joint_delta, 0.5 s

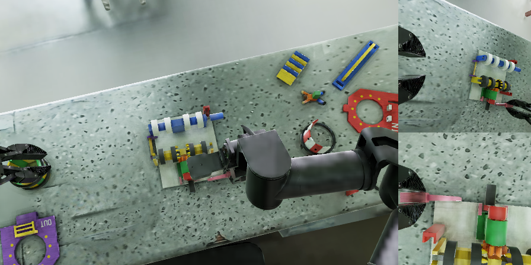R joints -66 -45 88 -133 6 81 68, 339 -138 41, 0 5 -100, 99 10 0, 15. L joints -101 90 -97 -119 43 34 -61, 401 301 212, 14 -56 -82, -97 -25 0, 26. Camera 148 -13 1018, 31 -5 -95, -17 -99 0

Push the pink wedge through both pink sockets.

R647569436560924583814485 L500500500500500500500501
